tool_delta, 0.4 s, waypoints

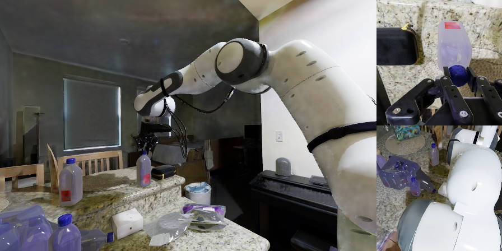R -236 128 800, -24 95 22, -70 -1 -72, 31. Camera 417, 0 -1 100, 100 2 0

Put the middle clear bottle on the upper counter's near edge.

R500501498500500500470
